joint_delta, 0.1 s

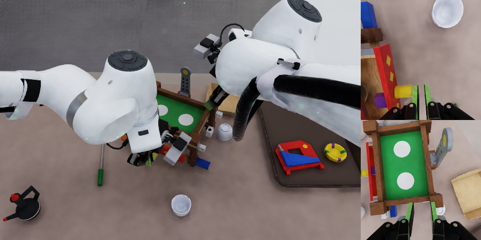R joints -10 -8 34 -125 28 136 -51, 526 -123 190, 20 35 -91, 87 -50 0, 32. L joints -64 0 22 -126 1 128 74, 396 48 91, 0 0 -100, -91 42 -1, 13. Camera 12 -52 743, 63 2 -78, 3 -100 0

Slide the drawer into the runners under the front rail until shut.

R498540500531491500466501 L500500500500500500500501
